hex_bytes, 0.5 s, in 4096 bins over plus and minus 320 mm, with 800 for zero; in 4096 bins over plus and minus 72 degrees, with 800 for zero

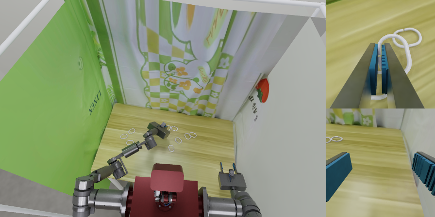R 436 1227 354, 8 37 92, 100 -5 -6, 74. L 37 1295 662, 41 73 55, 80 -1 -60, 4. Camera 1341, 1 84 54, 100 -1 0

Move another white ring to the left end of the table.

8008008008008008000008377C47A98068027F6FFF
